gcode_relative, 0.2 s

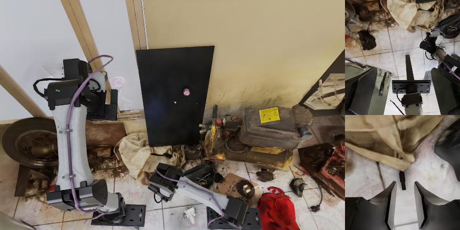R 227 49 75, 64 -5 -76, -5 -100 2, 28. L 271 270 778, 48 -1 -88, -2 -100 1, 87. Camera -116 13 1379, 56 1 -83, 3 -100 0

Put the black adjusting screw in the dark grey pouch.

T1 G91 G1 X0.0 Y0.5 Z-3.5 A0.2 B-0.1 C0.1 S27.5
